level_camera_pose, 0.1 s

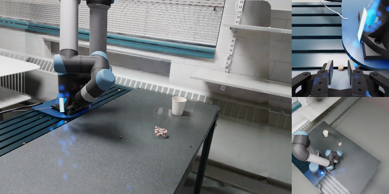R -312 463 963, -63 71 32, 45 0 89, 24. Camera 532, 3 35 94, 100 -9 0
R422616491437571532545500589024

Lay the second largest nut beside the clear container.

R422617491437571533545499589024
